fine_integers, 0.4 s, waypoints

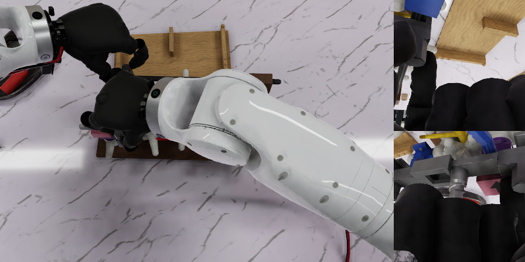R 360 141 130, -31 34 -89, -75 -66 0, 12, tips -10 -132 204, -3 -145 194, -24 -125 103, -9 -127 94, 10 -120 89. L 483 129 127, -36 -36 -86, 73 -68 -2, 10, tips 4 150 190, 4 160 183, -15 136 94, 0 135 82, 16 126 79. Camera 151 -2 700, 35 2 -93, 0 -100 -2
36017,14099,13032,-26257,11793,6413,1229,-1004,-13203,20376,-287,-14542,19397,-2420,-12491,10320,-862,-12689,9400,977,-12007,8926,48252,12902,12745,26152,11488,-7255,1044,439,15017,19020,414,15973,18319,-1483,13573,9395,28,13547,8241,1593,12650,7939

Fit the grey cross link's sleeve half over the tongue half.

36618,14153,13010,-26250,11777,6431,0,-976,-13243,20359,-299,-14566,19417,-2423,-12493,10318,-864,-12691,9399,974,-12009,8922,48274,12920,12741,26144,11514,-7241,0,389,15006,19037,416,15970,18317,-1487,13577,9392,25,13551,8239,1590,12652,7936
